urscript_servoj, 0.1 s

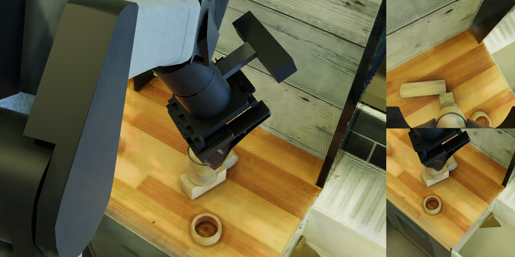R joints 16 104 69 -38 18 43, 352 74 87, 35 -23 -91, -50 -86 2, 44. Camera 16 -131 633, 51 34 -79, 56 -83 0
servoj([0.2768, 1.8089, 1.2003, -0.6639, 0.3191, 0.7509])
rq_move(103)

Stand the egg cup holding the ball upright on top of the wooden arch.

servoj([0.2761, 1.8048, 1.1899, -0.6397, 0.3164, 0.7519])
rq_move(136)
